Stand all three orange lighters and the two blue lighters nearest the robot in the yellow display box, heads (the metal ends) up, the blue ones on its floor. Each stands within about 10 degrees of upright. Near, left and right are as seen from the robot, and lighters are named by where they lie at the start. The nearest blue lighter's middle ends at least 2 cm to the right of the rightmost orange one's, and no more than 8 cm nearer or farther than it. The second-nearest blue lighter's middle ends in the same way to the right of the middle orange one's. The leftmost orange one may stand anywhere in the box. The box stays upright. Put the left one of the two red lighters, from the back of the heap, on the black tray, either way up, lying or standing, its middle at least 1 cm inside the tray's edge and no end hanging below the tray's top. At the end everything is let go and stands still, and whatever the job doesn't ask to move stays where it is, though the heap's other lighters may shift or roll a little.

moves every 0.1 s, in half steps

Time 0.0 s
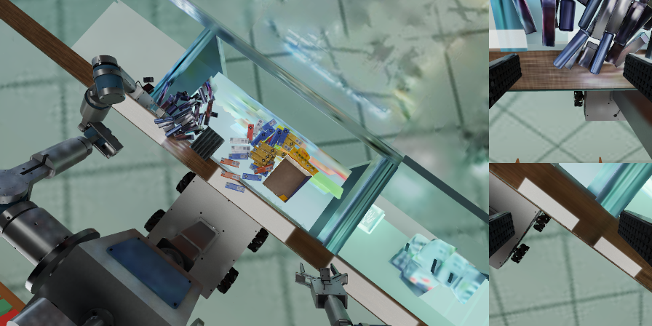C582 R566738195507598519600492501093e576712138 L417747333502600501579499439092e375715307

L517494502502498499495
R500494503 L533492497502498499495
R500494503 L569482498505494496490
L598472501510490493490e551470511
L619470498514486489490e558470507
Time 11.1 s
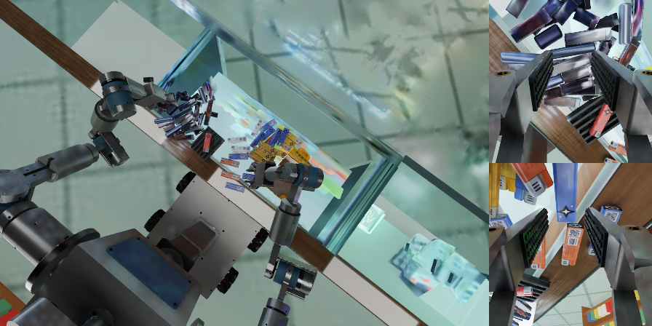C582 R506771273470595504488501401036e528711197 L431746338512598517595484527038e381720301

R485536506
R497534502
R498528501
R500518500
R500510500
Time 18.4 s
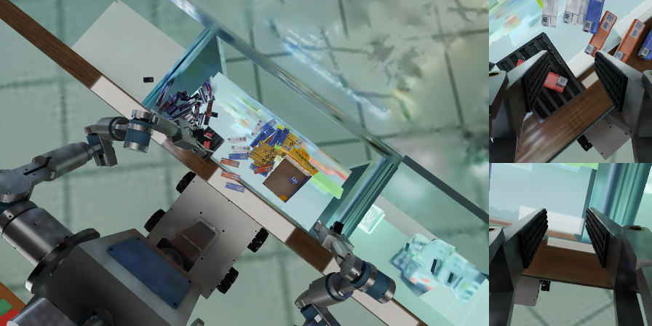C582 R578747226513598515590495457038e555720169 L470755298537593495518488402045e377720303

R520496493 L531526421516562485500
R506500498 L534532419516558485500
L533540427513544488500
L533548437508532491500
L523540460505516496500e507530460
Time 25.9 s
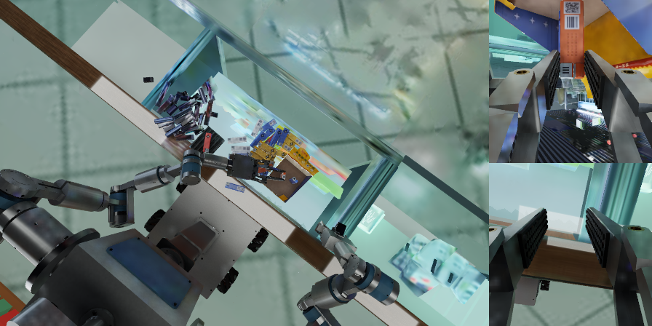C582 R579747225513598515590495457038e556720168 L541758272588545488514500599024e392737252

L520530503
L506526501
L500518500
L500512500
L500506500e494502515
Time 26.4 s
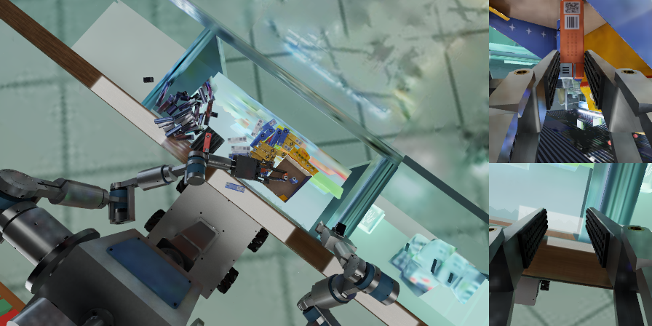C582 R579747225513598515590495457038e556720168 L543763272589545488514499599024e392737254

Le495500514
hold
hold
hold
L498500501500500500516
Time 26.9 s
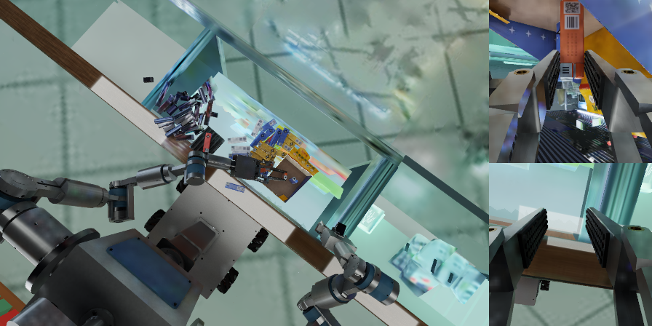C582 R579747225513598515590495457038e556720168 L543763272588545488514499599024e392737256

L498498501500500500516
L500498500500500500512
hold
hold
hold
L490490503
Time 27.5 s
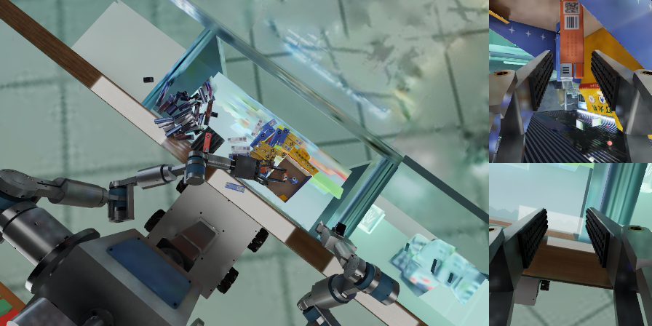C582 R579747225513598515590495457038e556720168 L543763273589545488514499599038e391738256

L476480505
L446468505500500507500
L421458505502500513500
L398474494507504525508
L381496482509506538508
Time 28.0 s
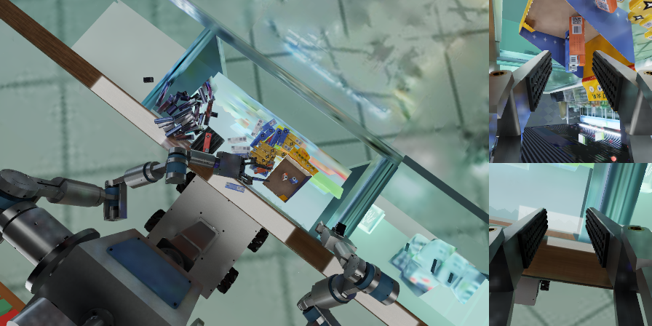C582 R579747225513598515590495457038e556720168 L524755272581558487516499599043e387739257

L376508476512508546505e534490485
L378514472513510550500e556482475
L384520470508508547500
L387528473508508544500
L412542479506506531500e509500473
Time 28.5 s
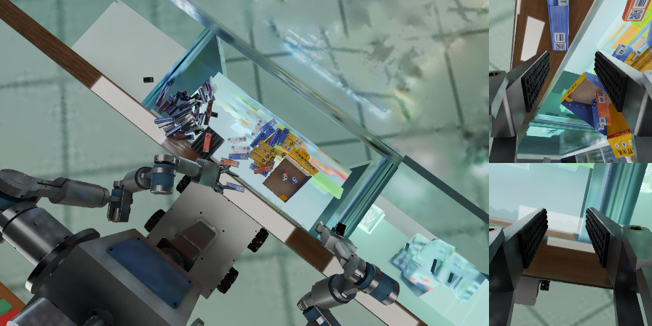C582 R579747225513598515590495457038e556720168 L493762265549586489524499597045e395736255

L436550488503504518500e490508457
L461540492500500510500
L479528496
L490514497
L496504501e496502488
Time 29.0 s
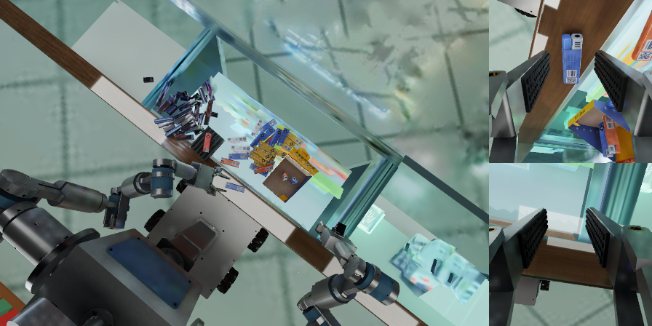C582 R579747225513598515590495457038e556720168 L485769263543589489525500597045e392738250

L500500500e502500489
hold
hold
hold
L509504498500500500495
L518506494500502500495
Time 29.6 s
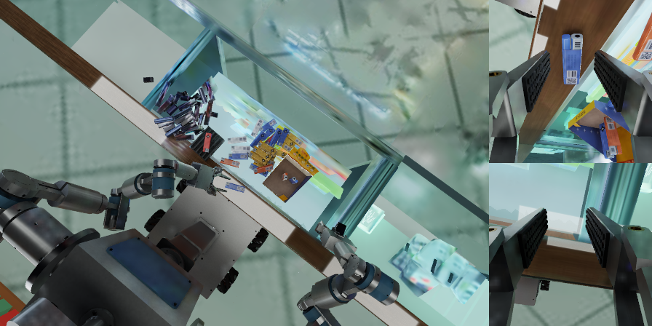C582 R579747225513598515590495457038e556720168 L486770263543590489525500597043e393738249

L531510491500502497495
L542514489
L528524491
L515528496
L504526499
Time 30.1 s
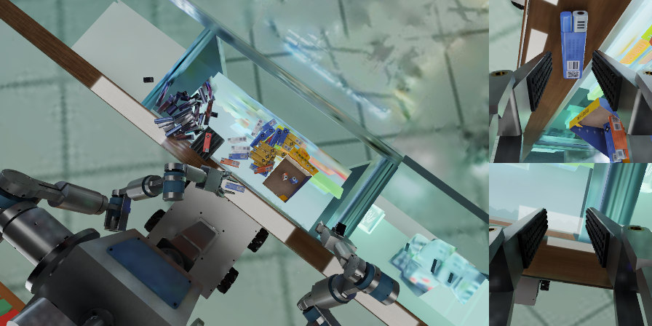C582 R579747225513598515590495457038e556720168 L493775261545589489526499597040e393738248

L502524499
L500516500
L500508500
L500504500500502500495
L500504500500502500495
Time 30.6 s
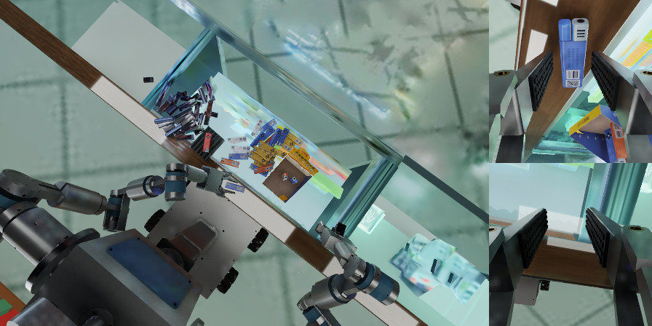C582 R579747225513598515590495457038e556720168 L493778261545589489526499597037e392738248

L500502500500500500490
L500500500500500500490
L500500500500500500490
L500500500500500500490
L500500500500500500490
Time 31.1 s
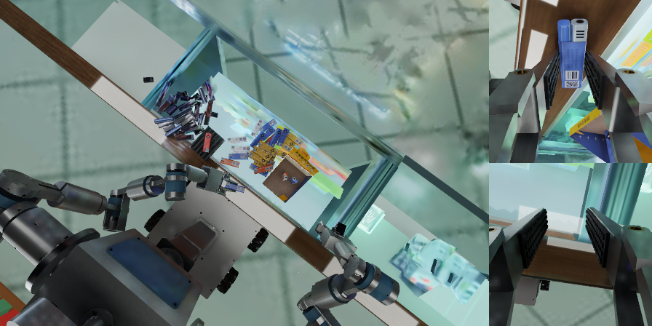C582 R579747225513598515590495457038e556720168 L493778261545589489526499597024e392738248

L500500500500500500490
L500500500500500500495
L503486498500500500495
L506472495500500500495
L514454495511518492505
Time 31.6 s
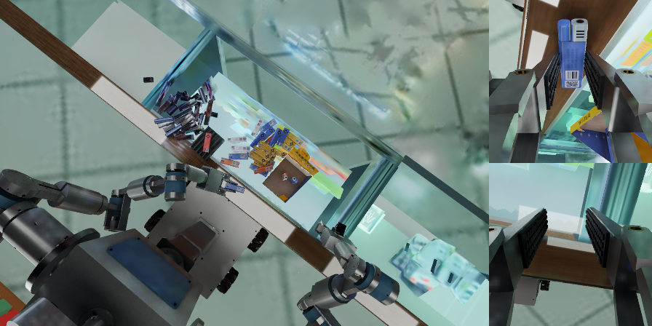C582 R579747225513598515590495457038e556720168 L494774260545589489529497596024e393738249

L520440493524536485500
L524442492536552481500
L527448492542562476500
L529456495546562475500
L532462496548562477500
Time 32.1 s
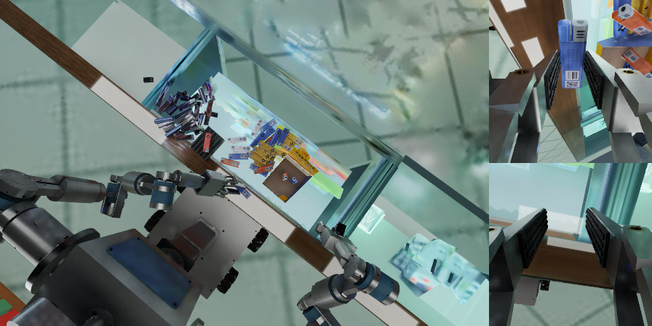C582 R579747225513598515590495457038e556720168 L500761259556582493564462567024e391737261

L534468495552560479500e483488570
L535472496553558477500
L537480499556556478500
L538484501557554479500e487496525
L540490500561554481500e488504501
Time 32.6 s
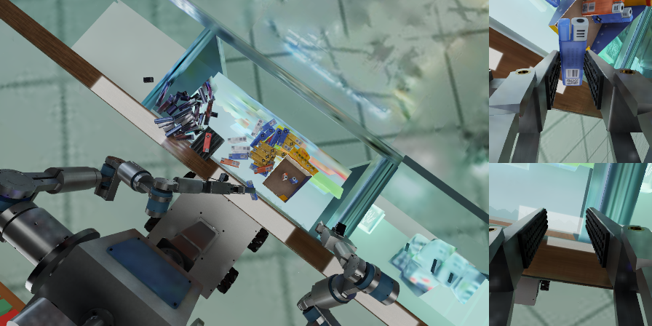C582 R579747225513598515590495457038e556720168 L511754257571571498570430488023e386734276

L543494497558550481500
L543496497561550481500
L543498500564548482500e485518464
L544502499565544483500e487518460
L548504497565542483500
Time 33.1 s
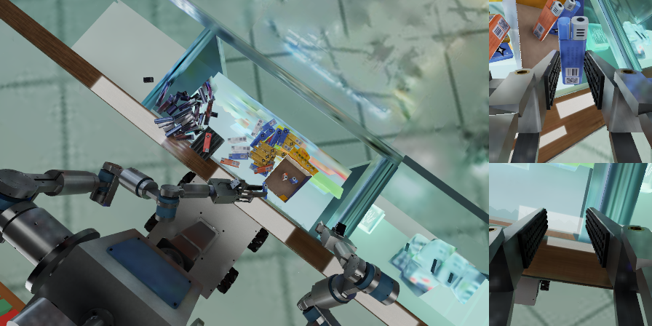C582 R579747225513598515590495457038e556720168 L522753257580559502542446427024e383737272

L552508499566540485500
L553514500569538485500e497506480
L556518501560532487500e503504480
L556524501550526490500
L544520502530514493500
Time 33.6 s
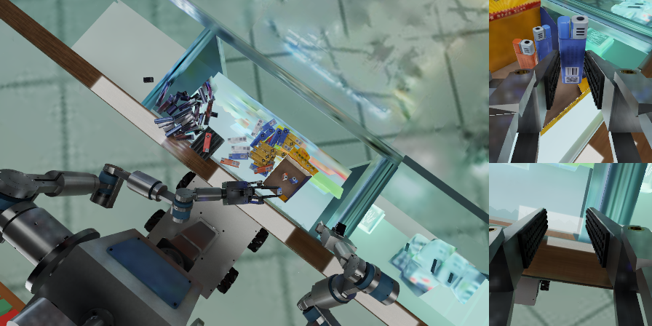C582 R579747225513598515590495457038e556720168 L537758257588546506508497400024e384738270

L531516501510504497500e514506462
L516508501e507508460
L504502499
hold
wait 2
L507504500
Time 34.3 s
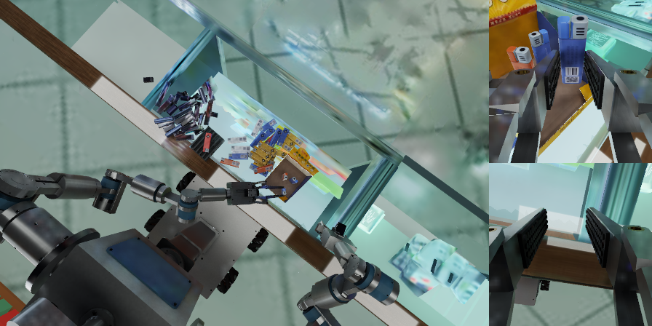C582 R579747225513598515590495457038e556720168 L540760257589545506506501400024e386738265

L516510501500498503500
L527518499499498506500e532496463
L536524501499498508500e541492459
L523530498496498508500
L512530499
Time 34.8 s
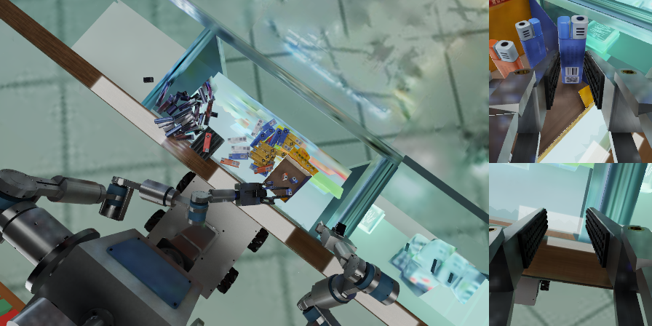C582 R579747225513598515590495457038e556720168 L546765257586550506508500400024e392737259

L506526501
L500522500e498504477
L500514500e496504475
L500508497
L500504500
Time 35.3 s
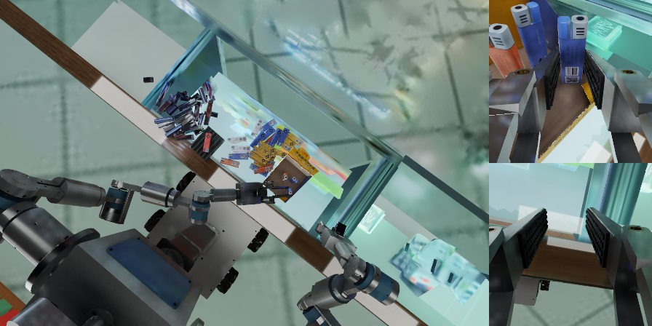C582 R579747225513598515590495457038e556720168 L547769258586550507508500400024e392738256

hold
hold
hold
L500500500501500502516
L500498500501500502516
L500500500500500500511
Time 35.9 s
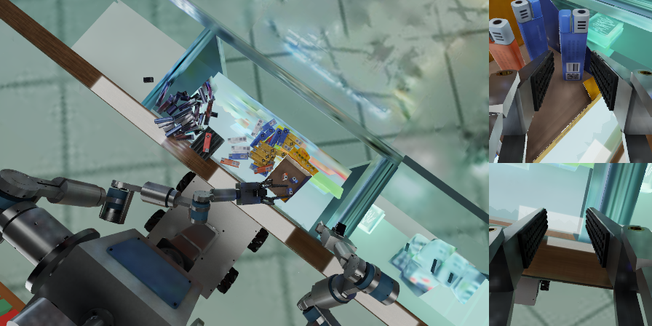C582 R579747225513598515590495457038e556720168 L547770258586551507508500400037e392738256

hold
hold
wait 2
L486490498
L472480499
L438470501501502504500
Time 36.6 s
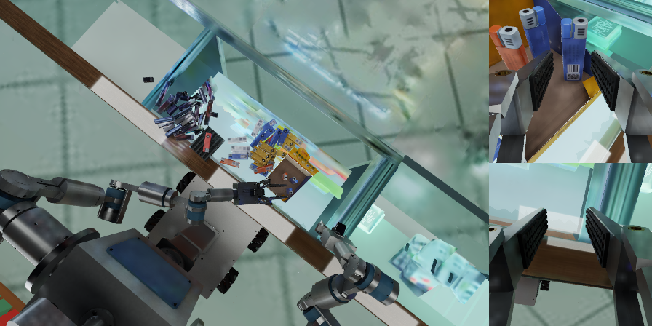C582 R579747225513598515590495457038e556720168 L542766258586551507508500400038e389739257

L410462503500502507500
L386470511503506518508e447514513
L375480517505512526508e462506519
L375486530503516533506
L376496541503518538500
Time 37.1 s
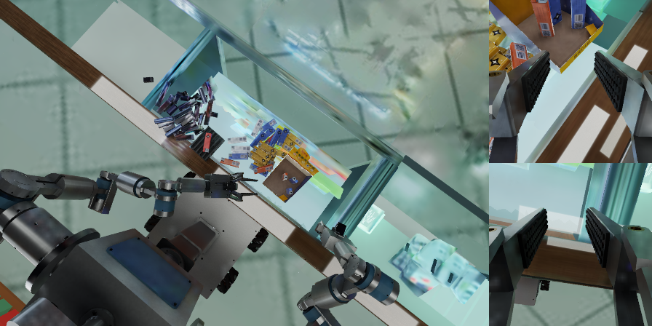C582 R579747225513598515590495457038e556720168 L512760262573568500497504400045e380739267

L388490564503520538500e520474573
L396490578503522538500e528464574
L407496586500520533500
L413506594500518530500
L427526575500512520500
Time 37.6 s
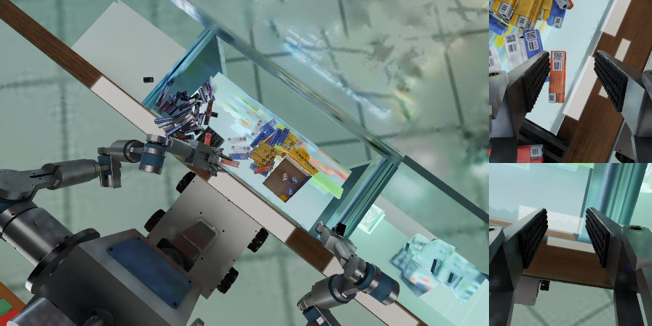C582 R579747225513598515590495457038e556720168 L486761284548587491478502402045e382730287

L440540553500508513500
L457538530500504507500
L475526517
L488514504
L496506501
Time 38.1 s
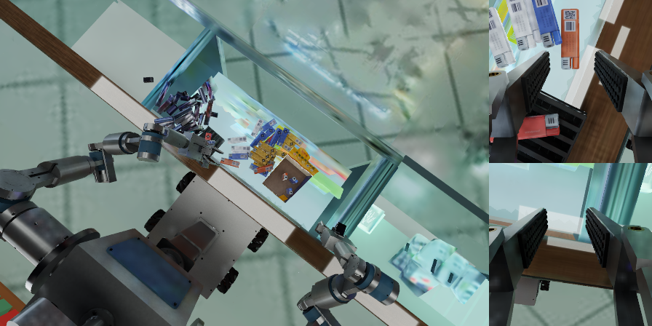C582 R579747225513598515590495457038e556720168 L478768289544589490475501403045e375730290

hold
hold
L507510500497500500495
L513522500497500500495
L513532500500498500495
L510540500
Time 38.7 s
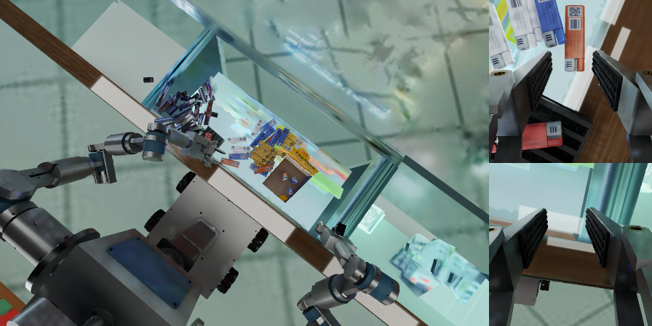C582 R579747225513598515590495457038e556720168 L480773290544589490476501403040e374731289

L506538498
L502530499
L500518500
L500510500
L500506500499500498495
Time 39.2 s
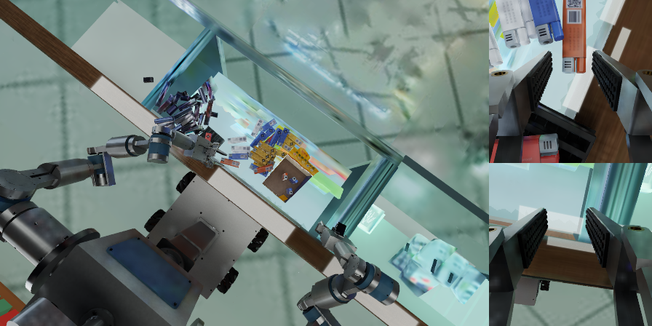C582 R579747225513598515590495457038e556720168 L481778290545589489476500403039e373732287

L500504500499500498495
L499502498498500501490
L500500500500500500490
L500500500500500500490
L500502500500500500490
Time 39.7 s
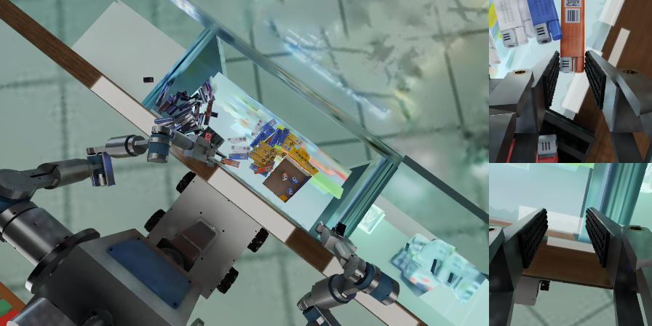C582 R579747225513598515590495457038e556720168 L481778289545589489476500403025e372733287

L500500500500500500490
L498500501501500502490
L500500500500500500495
L500500500500500500495
L500500500500500500495
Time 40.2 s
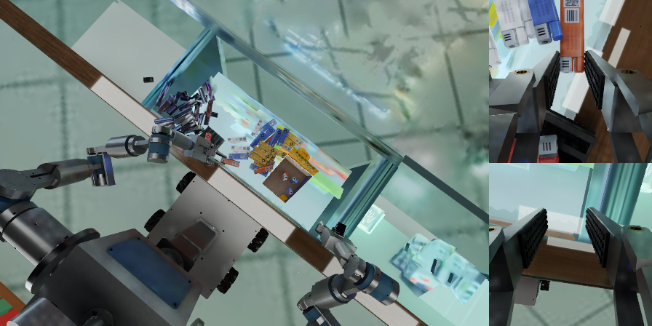C582 R579747225513598515590495457038e556720168 L481778290545589489476500403024e373733287

L500490490500500500505
L499482478
L507460460
L516440445
L539434448511518492500
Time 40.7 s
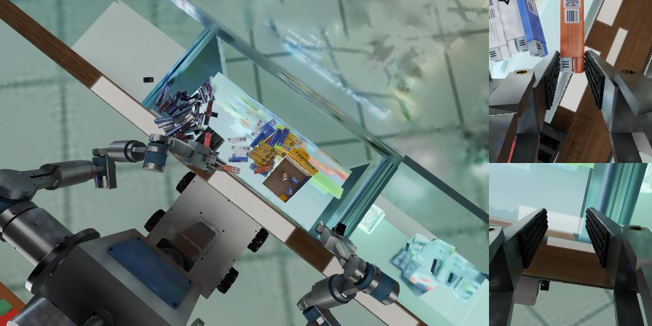C582 R579747225513598515590495457038e556720168 L483770280544589489474501403024e377732286

L557436457522536486500
L553454475533550480500
L543470487542560476500
L534482495546562478500e482494519
L532482496548560477500e483498510
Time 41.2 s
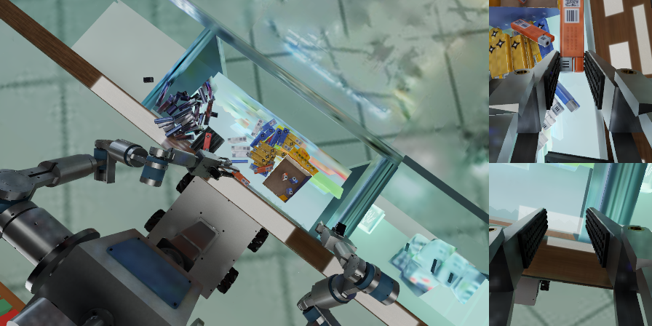C582 R579747225513598515590495457038e556720168 L495760275557582494434540436024e380728292

L532484496549558478500
L529488498552558479500
L528486501554556479500e476502505
L527488499557554479500e478510494
L529488495556552481500
